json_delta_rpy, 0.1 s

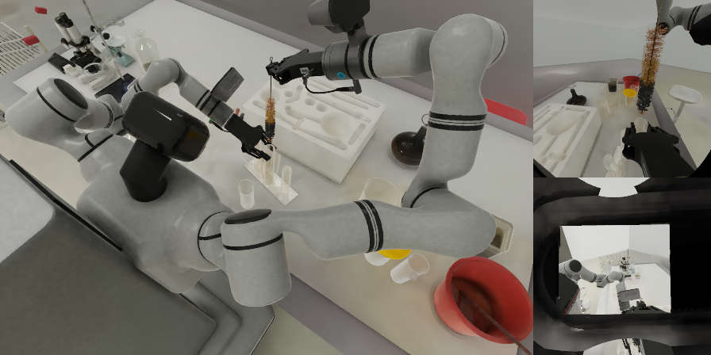R 305 -49 551, 7 87 -49, 100 -8 1, 3. L 303 -40 283, 14 -84 -53, -99 -17 0, 30. Camera -94 -313 902, 44 31 -84, 57 -82 0

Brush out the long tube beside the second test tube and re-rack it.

{"right": {"position": {"x": -0.1, "y": -0.3, "z": -0.8}, "rotation": {"roll": -0.1, "pitch": 0.1, "yaw": 0.1}, "grip": 0.00}, "left": {"position": {"x": 2.5, "y": 10.3, "z": 0.9}, "rotation": {"roll": -0.2, "pitch": 0.0, "yaw": -0.1}, "grip": 0.29}}
